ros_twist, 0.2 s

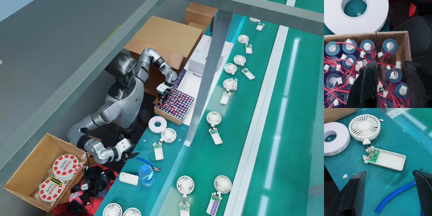R 147 -194 187, 48 69 -55, 81 -59 -4, 42. L 99 177 103, -12 -59 -80, -98 18 1, 23. Camera 433 -469 1128, -25 49 -84, 89 45 0

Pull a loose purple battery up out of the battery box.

right_twist: {linear: {x: 0.000, y: 0.000, z: 0.000}, angular: {x: 0.03, y: 0.02, z: -0.01}}
right_gripper: {position: 0.042}
left_twist: {linear: {x: 0.000, y: -0.001, z: -0.004}, angular: {x: 0.00, y: 0.00, z: 0.00}}
left_gripper: {position: 0.022}
